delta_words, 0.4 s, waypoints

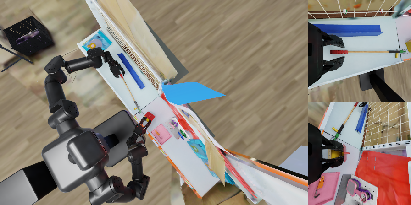R -45 1086 -6, 46 62 64, 82 0 -58, 19. L -301 1153 381, 13 96 -24, -88 0 -48, 39. Camera 1194, 0 99 12, 100 0 0

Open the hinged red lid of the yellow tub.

R right 8 up 13 away 12 tipaway 3 tipright 2 open 1 L tipaway 0 open 1
